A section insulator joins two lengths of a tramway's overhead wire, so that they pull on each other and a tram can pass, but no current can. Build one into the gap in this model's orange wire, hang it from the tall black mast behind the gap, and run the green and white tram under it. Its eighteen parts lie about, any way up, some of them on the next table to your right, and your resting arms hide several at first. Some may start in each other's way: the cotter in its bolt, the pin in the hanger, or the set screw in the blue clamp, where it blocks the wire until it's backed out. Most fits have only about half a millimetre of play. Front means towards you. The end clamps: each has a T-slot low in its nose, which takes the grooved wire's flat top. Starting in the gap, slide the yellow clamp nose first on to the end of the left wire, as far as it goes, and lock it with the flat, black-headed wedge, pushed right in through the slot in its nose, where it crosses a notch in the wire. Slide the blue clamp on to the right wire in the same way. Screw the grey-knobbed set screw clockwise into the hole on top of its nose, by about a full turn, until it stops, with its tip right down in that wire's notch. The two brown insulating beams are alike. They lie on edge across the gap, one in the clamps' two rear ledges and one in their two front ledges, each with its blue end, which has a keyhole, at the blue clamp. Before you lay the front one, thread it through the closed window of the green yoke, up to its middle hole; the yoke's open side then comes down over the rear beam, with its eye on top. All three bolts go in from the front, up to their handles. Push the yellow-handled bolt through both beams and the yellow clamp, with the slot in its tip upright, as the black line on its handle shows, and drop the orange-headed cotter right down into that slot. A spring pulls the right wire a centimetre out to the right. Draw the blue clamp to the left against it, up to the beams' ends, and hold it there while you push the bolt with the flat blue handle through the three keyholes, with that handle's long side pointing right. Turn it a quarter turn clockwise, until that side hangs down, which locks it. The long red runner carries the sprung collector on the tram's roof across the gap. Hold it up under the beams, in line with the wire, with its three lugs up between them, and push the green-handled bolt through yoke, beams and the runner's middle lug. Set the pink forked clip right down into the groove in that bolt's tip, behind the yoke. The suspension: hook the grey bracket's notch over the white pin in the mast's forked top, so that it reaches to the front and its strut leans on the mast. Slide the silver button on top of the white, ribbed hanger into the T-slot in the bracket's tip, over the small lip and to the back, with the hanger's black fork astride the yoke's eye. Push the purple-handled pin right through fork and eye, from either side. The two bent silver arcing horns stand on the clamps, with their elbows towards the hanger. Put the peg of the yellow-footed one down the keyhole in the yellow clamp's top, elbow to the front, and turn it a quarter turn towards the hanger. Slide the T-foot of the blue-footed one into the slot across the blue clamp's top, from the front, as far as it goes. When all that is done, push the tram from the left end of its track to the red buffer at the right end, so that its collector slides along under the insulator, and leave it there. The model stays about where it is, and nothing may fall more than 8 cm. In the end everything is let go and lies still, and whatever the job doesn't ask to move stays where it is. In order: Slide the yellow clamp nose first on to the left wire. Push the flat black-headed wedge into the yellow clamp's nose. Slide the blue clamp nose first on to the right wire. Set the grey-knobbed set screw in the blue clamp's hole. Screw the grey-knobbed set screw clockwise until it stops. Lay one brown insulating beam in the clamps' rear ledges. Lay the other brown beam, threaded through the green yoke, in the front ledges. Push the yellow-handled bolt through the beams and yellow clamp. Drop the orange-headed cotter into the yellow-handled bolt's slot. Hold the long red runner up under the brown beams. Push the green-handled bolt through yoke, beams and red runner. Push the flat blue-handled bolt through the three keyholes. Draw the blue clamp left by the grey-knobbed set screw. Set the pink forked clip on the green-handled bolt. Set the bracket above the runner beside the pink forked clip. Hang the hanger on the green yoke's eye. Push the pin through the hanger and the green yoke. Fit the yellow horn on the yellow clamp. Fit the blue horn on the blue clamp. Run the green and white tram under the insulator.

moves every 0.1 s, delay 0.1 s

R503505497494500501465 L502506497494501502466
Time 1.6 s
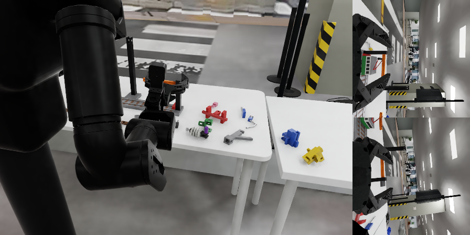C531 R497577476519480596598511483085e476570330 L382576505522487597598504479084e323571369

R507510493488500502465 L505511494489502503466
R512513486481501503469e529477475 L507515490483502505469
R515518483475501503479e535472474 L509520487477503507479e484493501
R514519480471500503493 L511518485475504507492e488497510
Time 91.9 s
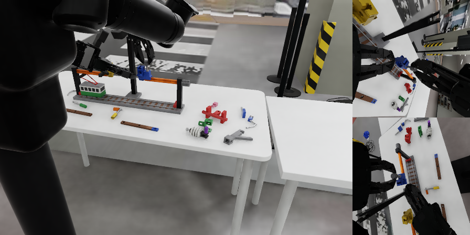C531 R469584514516596521419501558022e497529427 L456599516577549540546500411000e333545450

R498500497500511500490 L498501501
R498500499500505500514
R498500499499501500511e502495501
R498500499499500500507e503495501
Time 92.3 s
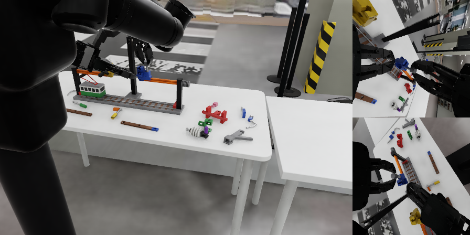C531 R468584513518597519425501566029e496531427 L455599516577549540547500411000e333545450

hold
hold
hold
hold
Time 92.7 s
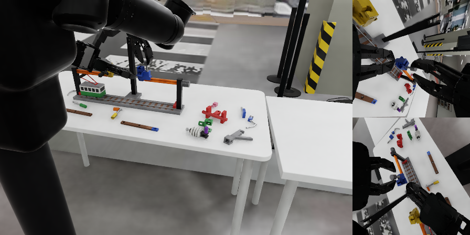C531 R468584514519596519425502566031e497529427 L455600516577549540547500412000e333545450

R501501500500495500500
R500501500500489500500
R501500500500480500500
R501499500500474500500e511477502
R503498500499467500500e507471506
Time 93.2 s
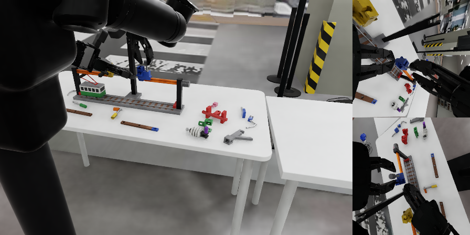C531 R467585513511597523410500543031e498525428 L455600516577549540547500412000e333545450

R505498501500462499500
R505498501500460499500
R504497500499458499500
R502495500499457499500
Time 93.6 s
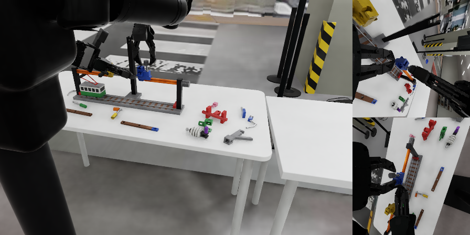C531 R468585514498596526401501488031e498514431 L455600516577549540547500412000e333545450

R501496498498452499500e504453501
R503496495497442498500e510449496
R504496492496433497500e514452493
R507497486495424496500e514458491
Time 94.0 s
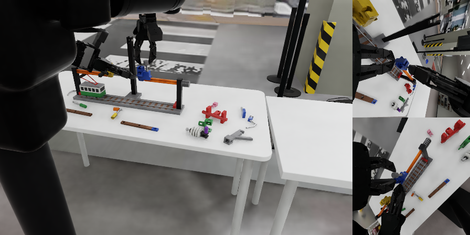C531 R465584519486595529411501455031e497505432 L455600516577549540547500412000e333545450

R512499477493418493500e513467491
R515503466490431491500e511476493
R517507458488448490500e508483494
R518508464489469491500e505490496
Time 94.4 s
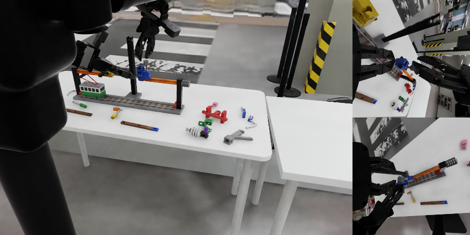C531 R465583517474596514457502410031e499499431 L455600516577549540547500412000e333545450

R511505488496493496500
hold
hold
R500499499500486500500
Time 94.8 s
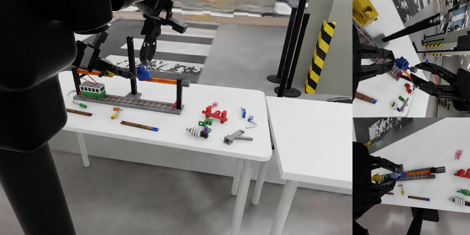C531 R468584514477597509462500407031e500497430 L455600516577549540547500412000e333545450

R500499499500473500500
R503501500500474499500
R502503500499479499500
R501503500499486500500
